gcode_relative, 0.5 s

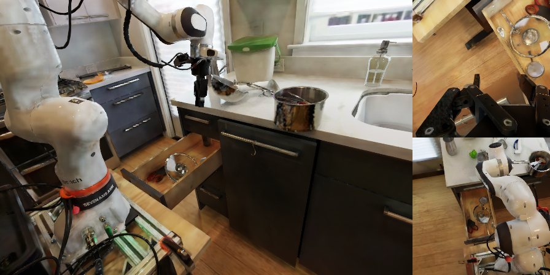R 448 -30 76, -36 -9 -93, 52 81 -28, 60. Camera -87 -569 366, 62 61 -50, 64 -76 -13

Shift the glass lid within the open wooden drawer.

G91 G1 X-12.3 Y53.1 Z-29.0 A-2.1 B0.4 C5.9 S60.5
